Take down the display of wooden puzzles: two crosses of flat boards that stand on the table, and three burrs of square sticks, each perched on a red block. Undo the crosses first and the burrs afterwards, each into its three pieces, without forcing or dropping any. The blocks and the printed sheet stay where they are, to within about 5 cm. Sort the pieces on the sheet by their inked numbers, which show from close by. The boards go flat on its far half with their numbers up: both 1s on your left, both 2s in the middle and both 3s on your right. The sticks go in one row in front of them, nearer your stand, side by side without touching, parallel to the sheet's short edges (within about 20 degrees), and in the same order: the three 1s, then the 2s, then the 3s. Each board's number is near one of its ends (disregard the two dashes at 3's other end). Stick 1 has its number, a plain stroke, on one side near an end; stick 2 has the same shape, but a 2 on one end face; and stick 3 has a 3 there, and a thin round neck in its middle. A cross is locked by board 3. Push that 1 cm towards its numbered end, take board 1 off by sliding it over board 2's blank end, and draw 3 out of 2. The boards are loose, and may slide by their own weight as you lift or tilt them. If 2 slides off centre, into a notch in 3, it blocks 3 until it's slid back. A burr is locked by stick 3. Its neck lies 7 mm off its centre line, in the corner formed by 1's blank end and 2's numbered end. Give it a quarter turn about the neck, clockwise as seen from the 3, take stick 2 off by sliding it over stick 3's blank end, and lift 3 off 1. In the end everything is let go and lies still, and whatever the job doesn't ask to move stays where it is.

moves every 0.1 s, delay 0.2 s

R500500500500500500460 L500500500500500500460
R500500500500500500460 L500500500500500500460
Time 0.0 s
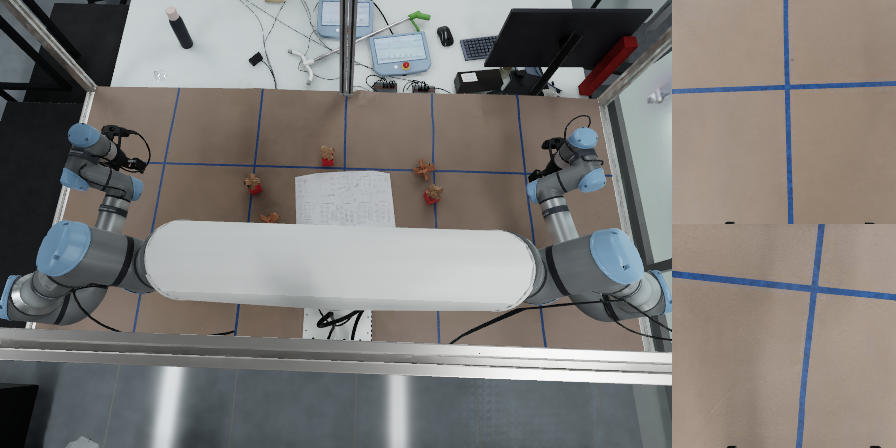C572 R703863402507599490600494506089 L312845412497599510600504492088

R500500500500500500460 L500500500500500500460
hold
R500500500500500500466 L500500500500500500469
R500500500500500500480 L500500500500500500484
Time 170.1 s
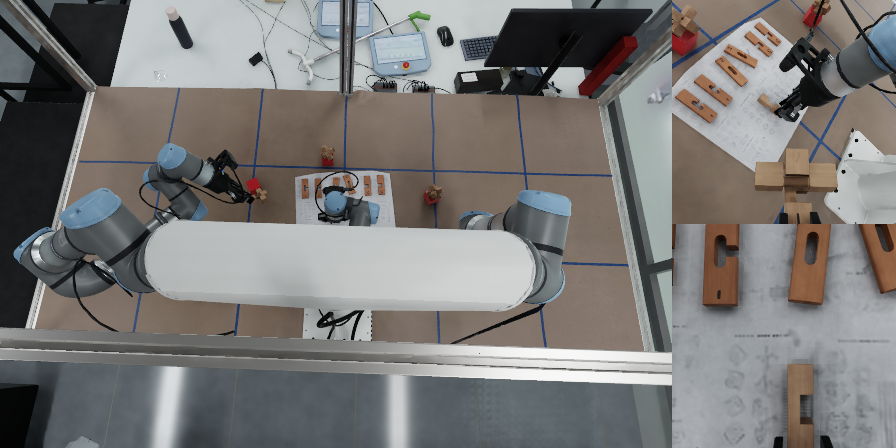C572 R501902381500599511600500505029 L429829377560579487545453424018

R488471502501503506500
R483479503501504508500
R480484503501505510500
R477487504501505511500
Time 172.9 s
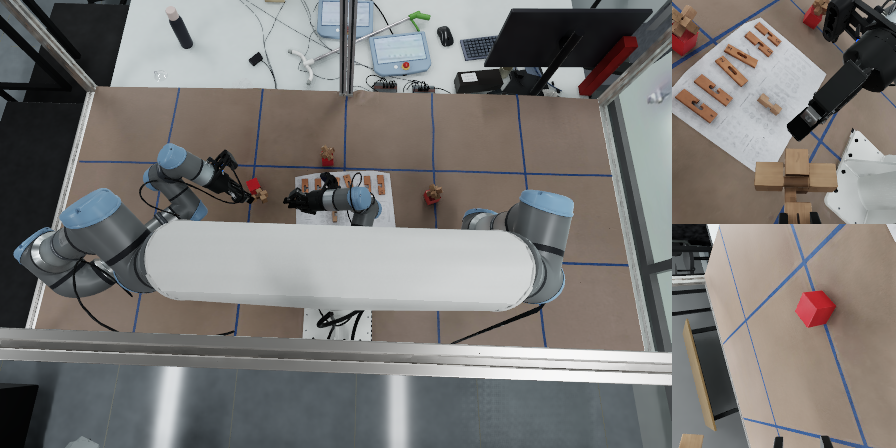C572 R456847380415551514545583468029 L429829377560579487545453424018

R507434483487497530500
R508450487490497523500
R507466491493498516500
R505481495496499509500
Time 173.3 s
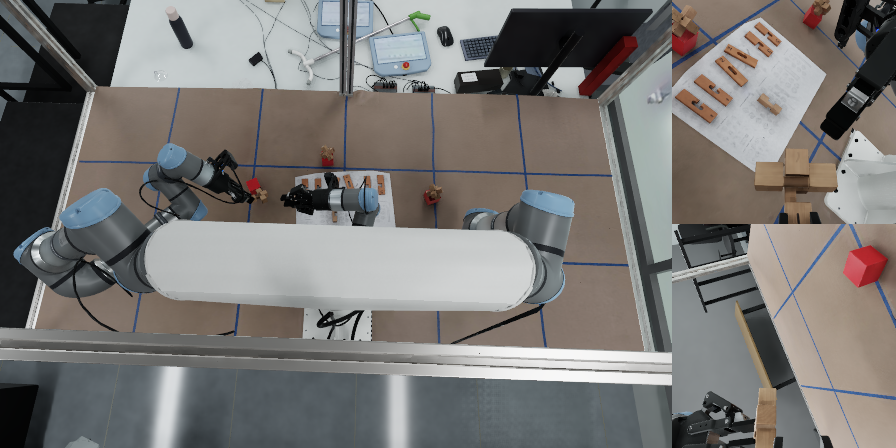C572 R456833377406531510525588461029 L429829377560579487545453424018

R504491498498500504500
R502496500
R502499500
hold
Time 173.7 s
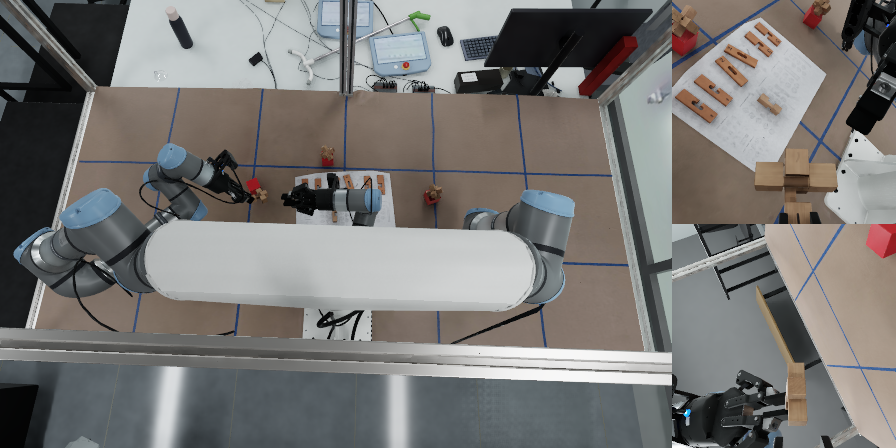C572 R457825375402519507514589456029 L429829377560579487545453424018

hold
hold
hold
hold
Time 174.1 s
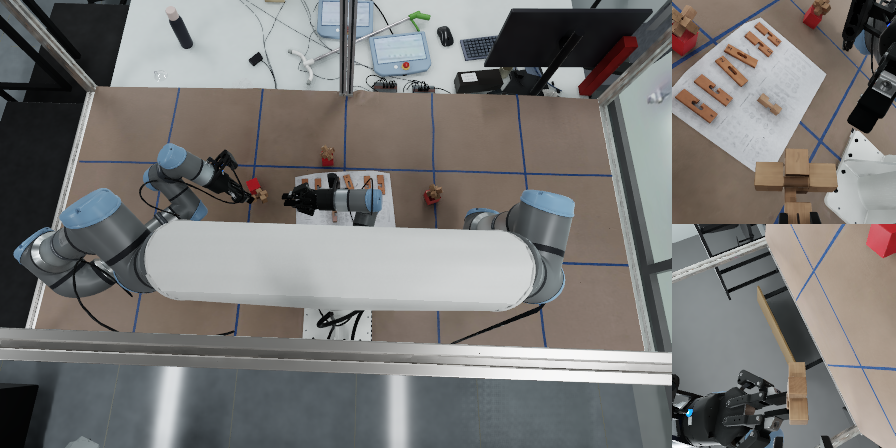C572 R457825375402519507513589456029 L429829377560579487545453424018

hold
R493502501
R488503501500499501500
R482504501
R478504501
R476504500500498501500
R475505500
R476504500
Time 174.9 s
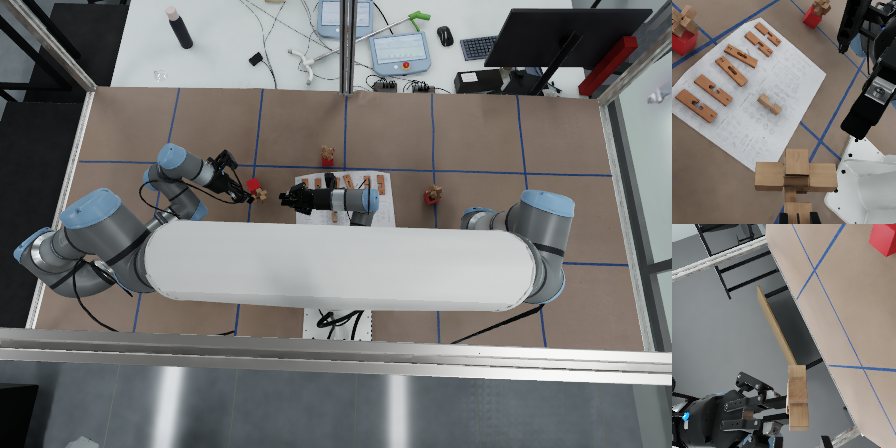C572 R454826375402518507513589456029 L429829377560579487545453424018

R476504500
R476504500
R476504500
R481503500
